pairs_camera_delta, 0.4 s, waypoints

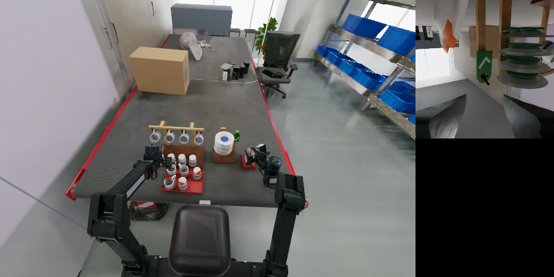R 247 67 984, -50 -63 60, -87 34 -37, 48. L -251 126 910, 0 2 100, -100 -4 0, 58. Camera 930, 3 -69 -72

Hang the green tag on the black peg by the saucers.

done
